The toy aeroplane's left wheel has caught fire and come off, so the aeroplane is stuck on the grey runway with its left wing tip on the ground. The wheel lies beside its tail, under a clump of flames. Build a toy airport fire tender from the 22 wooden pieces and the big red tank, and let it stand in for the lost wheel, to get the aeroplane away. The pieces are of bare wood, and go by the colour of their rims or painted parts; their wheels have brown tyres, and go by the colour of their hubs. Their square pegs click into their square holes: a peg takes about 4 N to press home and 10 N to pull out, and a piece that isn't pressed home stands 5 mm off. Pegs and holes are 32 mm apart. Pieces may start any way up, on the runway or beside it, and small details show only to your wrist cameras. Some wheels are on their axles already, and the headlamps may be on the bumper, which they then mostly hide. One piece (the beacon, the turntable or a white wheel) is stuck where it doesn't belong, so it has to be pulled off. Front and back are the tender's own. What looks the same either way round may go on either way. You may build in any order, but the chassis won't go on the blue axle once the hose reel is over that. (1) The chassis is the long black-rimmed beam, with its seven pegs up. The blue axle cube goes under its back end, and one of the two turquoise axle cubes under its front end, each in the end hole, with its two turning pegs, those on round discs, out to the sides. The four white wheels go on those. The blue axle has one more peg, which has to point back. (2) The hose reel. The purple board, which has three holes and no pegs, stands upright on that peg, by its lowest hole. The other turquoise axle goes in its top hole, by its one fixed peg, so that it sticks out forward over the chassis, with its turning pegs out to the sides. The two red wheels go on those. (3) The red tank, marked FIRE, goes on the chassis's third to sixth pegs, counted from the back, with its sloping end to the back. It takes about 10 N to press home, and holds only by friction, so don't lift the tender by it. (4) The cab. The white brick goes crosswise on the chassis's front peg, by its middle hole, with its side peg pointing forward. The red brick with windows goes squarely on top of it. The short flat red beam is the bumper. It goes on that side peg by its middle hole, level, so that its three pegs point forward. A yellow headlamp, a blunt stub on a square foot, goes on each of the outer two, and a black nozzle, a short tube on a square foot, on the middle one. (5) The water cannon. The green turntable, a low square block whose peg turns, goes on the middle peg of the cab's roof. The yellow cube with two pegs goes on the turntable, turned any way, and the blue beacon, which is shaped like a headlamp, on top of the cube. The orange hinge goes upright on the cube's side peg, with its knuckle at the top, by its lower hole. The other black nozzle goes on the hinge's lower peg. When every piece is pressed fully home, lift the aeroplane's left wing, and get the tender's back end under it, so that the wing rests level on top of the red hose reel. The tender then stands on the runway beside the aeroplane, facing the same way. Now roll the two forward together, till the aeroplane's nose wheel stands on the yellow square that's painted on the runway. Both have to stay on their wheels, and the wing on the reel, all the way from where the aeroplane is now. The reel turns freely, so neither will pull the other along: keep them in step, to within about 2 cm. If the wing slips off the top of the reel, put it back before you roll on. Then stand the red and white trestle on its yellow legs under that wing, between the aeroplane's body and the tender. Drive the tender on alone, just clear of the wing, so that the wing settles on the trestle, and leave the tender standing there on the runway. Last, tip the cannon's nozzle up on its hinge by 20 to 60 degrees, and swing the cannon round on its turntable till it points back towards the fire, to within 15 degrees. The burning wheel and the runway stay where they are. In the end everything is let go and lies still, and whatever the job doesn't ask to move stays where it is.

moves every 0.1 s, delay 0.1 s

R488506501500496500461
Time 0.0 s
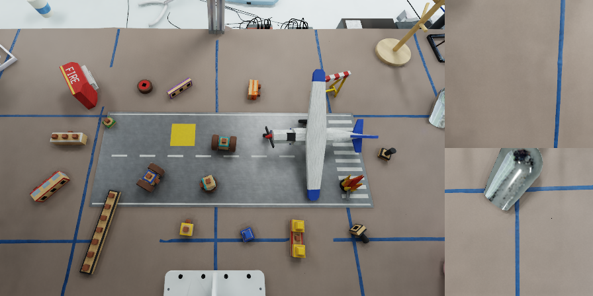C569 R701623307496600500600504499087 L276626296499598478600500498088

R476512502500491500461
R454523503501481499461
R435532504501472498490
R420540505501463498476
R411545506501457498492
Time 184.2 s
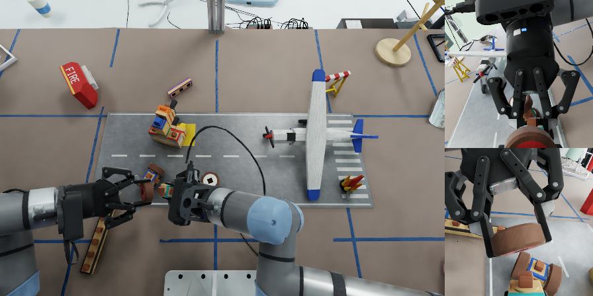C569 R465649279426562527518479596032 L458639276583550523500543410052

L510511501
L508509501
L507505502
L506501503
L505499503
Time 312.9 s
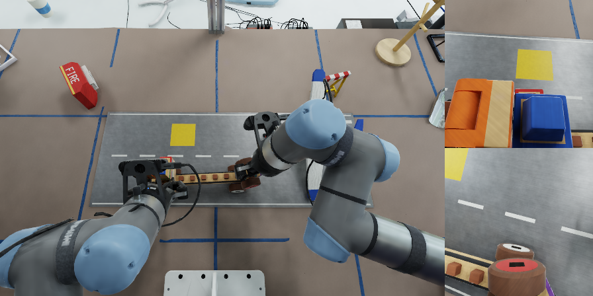C569 R521652289478598497595522524048 L465646284498587550600499506032

R497496497500504496490
R495497498500509491490
R493498498501513487490
R491498499501516484490
R491499499501516484490
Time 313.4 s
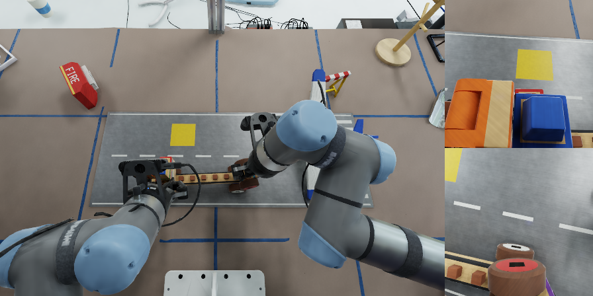C569 R519652289486599498597514517048 L465646284498587550600499506032

R491499499501515485490
R492500500501512488490
R494501501500508491490
R496501501500505495490
R497500501500503497490
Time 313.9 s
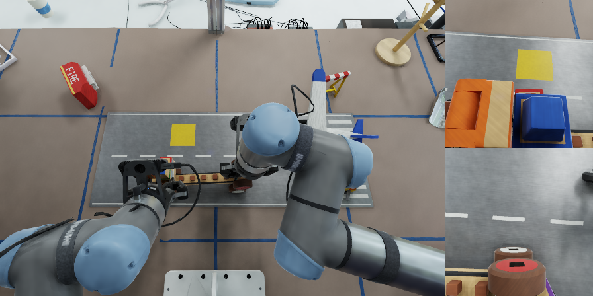C569 R517652289499600500600501504048 L465646284498587550600499506032

hold
hold
hold
hold
hold
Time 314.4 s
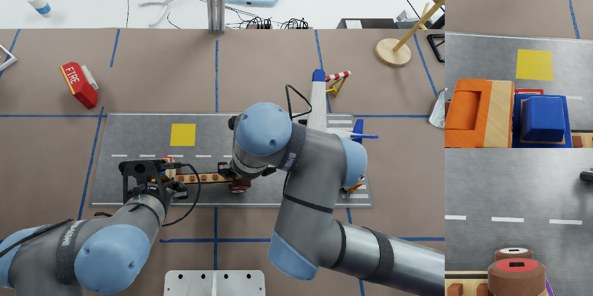C569 R516652289500600500600500503048 L465646284498587550600499506032

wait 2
R499500500
R497500500500500501490
R496500500500500502490
R494500500500500503490
R492500499500500504490
R492500499500500504490
R494501499
R495500499
R496500499500499501490
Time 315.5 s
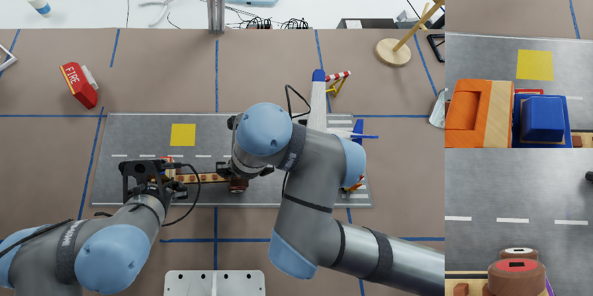C569 R515652289497600500600503502049 L465646284498587550600499506032

R496500499500499499490
R497500499
R497500499
R498500499
R498500499
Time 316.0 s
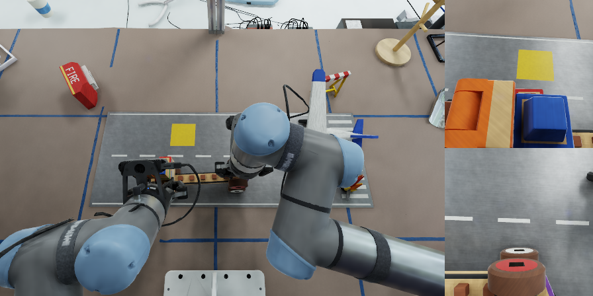C569 R514652289498600500600502503049 L465646284498587550600499506032

R498500499
R498500499
R498500499
R498500499
R498500499
R498500499
R498500499
R498500499
R498500499
R500500499500500499490
R503500499
R505500499500500497490
R507500499500500497490
R507500499500500497490
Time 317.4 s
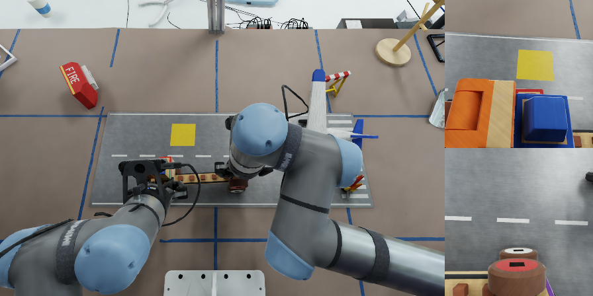C569 R515652289500600501600500503048 L465646284498587550600499506032

R507500500
R506500500
R505501500
R504501500
R504501501
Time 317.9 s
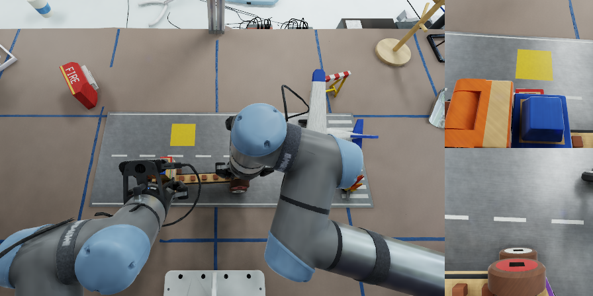C569 R515652289501600501600499503048 L465646284498587550600499506032

R504501501
R504501501
R503501501
R503501501
R503501501
R503501501
R503501501
R503501501
R503501501
R501501500500500501490
R498501500499500504490
R495501500499500505490
R493501500499500507490
R494500500500500506490
R494500500500500505490
R496500500500500503490
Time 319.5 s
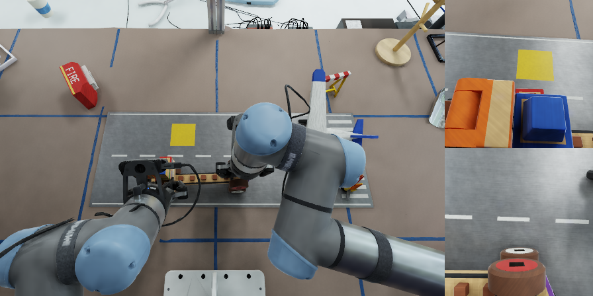C569 R514652289496600500600504503049 L464646284498586550600500506032

R497500500
L502501500
L503501500
L503501500
L503500500
L502500500
L502501500
L502501500
L502501500
L502500500
L502500500
L502500500
L503501500
L503501500
R499499500500500501516 L501500500500500500517
R499499500500500501516 L500500500500500500517
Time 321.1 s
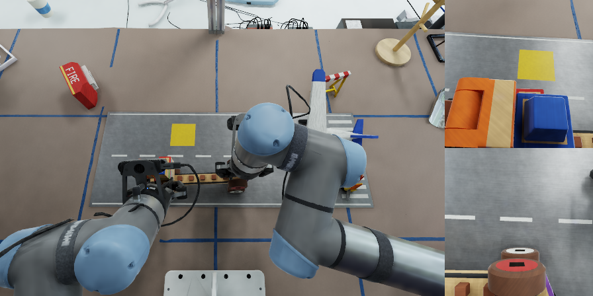C569 R514652289495600500600505503049 L464646284497586550600500506032

R499488500500500501516 L500487492500500500539
R500478500500500501516 L501474485500500500539
R502464500500500500512 L498456476500500500533
R503454501 L495442470499499499521
R503456501 L478432475497497498507
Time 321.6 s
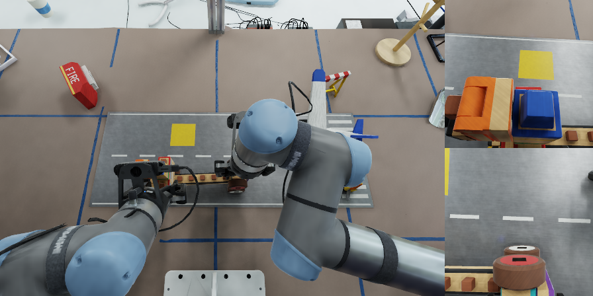C569 R514646288495600500600505503065 L464639280497587550600500506071

R503460501 L461426482495495496500
R503472501 L440432503491491495500
R502482501 L424440521488489494500
R502490501 L415454543486486493500
R501494501 L412467557485485493500
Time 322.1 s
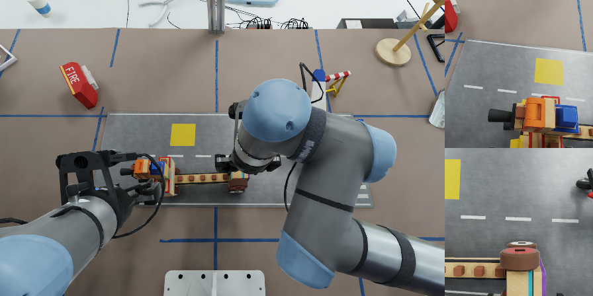C569 R514637288495600500600505503065 L449620279497591542599497514071

R501497501 L414481569485485492500
R501498501 L416491577485485493500
R501499501 L419501583485485493500
R501499501 L421508588485486494500
R501499501 L424514591486486495500
